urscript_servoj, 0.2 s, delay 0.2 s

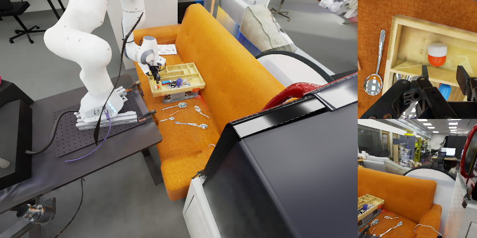R joints 40 51 0 -131 11 182 26, 364 283 205, 1 1 -100, -2 100 1, 42. Camera 78 -663 1038, 27 52 -81, 89 -46 0
servoj([0.6983, 0.8955, -0.0025, -2.2835, 0.1916, 3.1847, 0.4550])
rq_move(133)

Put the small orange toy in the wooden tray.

servoj([0.6202, 0.6537, -0.0558, -2.3581, 0.1765, 3.0080, 0.3527])
